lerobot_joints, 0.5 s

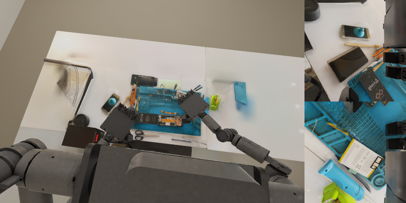R joints 113 -81 18 54 -99 -17 -61, 348 -145 41, -11 -29 -95, -99 5 10, 71, tips -106 -35 153, -138 -107 148, -121 -132 147, -51 -80 42, -35 -101 41. L joints -25 -99 -73 112 -141 -32 11, 209 220 151, 7 26 -96, 96 23 13, 76, tips -107 43 150, -142 125 146, -117 143 148, -47 84 40, -29 104 40. Camera 87 50 1035, 29 4 -96, 14 -99 0
{"right_j1.pos": 113.0, "right_j2.pos": -80.9, "right_j3.pos": 17.8, "right_j4.pos": 53.6, "right_j5.pos": -98.9, "right_j6.pos": -16.8, "right_j7.pos": -61.3, "right_grip.pos": 44, "right_thumb_x.pos": -106.2, "right_thumb_y.pos": -35.4, "right_thumb_z.pos": 152.7, "right_index_x.pos": -138.3, "right_index_y.pos": -106.6, "right_index_z.pos": 147.7, "right_middle_x.pos": -121.5, "right_middle_y.pos": -131.6, "right_middle_z.pos": 147.0, "right_ring_x.pos": -51.5, "right_ring_y.pos": -80.1, "right_ring_z.pos": 41.8, "right_little_x.pos": -35.0, "right_little_y.pos": -101.4, "right_little_z.pos": 40.6, "left_j1.pos": -24.5, "left_j2.pos": -98.9, "left_j3.pos": -72.8, "left_j4.pos": 111.8, "left_j5.pos": -140.9, "left_j6.pos": -32.5, "left_j7.pos": 11.4, "left_grip.pos": 45, "left_thumb_x.pos": -107.0, "left_thumb_y.pos": 43.2, "left_thumb_z.pos": 149.7, "left_index_x.pos": -141.7, "left_index_y.pos": 125.0, "left_index_z.pos": 146.1, "left_middle_x.pos": -117.1, "left_middle_y.pos": 142.8, "left_middle_z.pos": 148.0, "left_ring_x.pos": -47.0, "left_ring_y.pos": 83.8, "left_ring_z.pos": 39.6, "left_little_x.pos": -28.9, "left_little_y.pos": 103.8, "left_little_z.pos": 39.8}

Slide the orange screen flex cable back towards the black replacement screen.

{"right_j1.pos": 97.8, "right_j2.pos": -93.1, "right_j3.pos": 29.3, "right_j4.pos": 55.6, "right_j5.pos": -85.5, "right_j6.pos": -31.2, "right_j7.pos": -90.6, "right_grip.pos": 43, "right_thumb_x.pos": -105.8, "right_thumb_y.pos": -35.1, "right_thumb_z.pos": 152.9, "right_index_x.pos": -138.3, "right_index_y.pos": -106.6, "right_index_z.pos": 147.7, "right_middle_x.pos": -121.5, "right_middle_y.pos": -131.6, "right_middle_z.pos": 146.8, "right_ring_x.pos": -51.5, "right_ring_y.pos": -80.2, "right_ring_z.pos": 41.9, "right_little_x.pos": -35.2, "right_little_y.pos": -101.5, "right_little_z.pos": 40.0, "left_j1.pos": -24.5, "left_j2.pos": -98.9, "left_j3.pos": -72.8, "left_j4.pos": 111.8, "left_j5.pos": -140.9, "left_j6.pos": -32.5, "left_j7.pos": 11.4, "left_grip.pos": 45, "left_thumb_x.pos": -106.9, "left_thumb_y.pos": 43.4, "left_thumb_z.pos": 149.6, "left_index_x.pos": -142.2, "left_index_y.pos": 125.4, "left_index_z.pos": 145.9, "left_middle_x.pos": -117.0, "left_middle_y.pos": 142.7, "left_middle_z.pos": 148.0, "left_ring_x.pos": -47.0, "left_ring_y.pos": 83.8, "left_ring_z.pos": 39.7, "left_little_x.pos": -28.9, "left_little_y.pos": 103.8, "left_little_z.pos": 40.1}
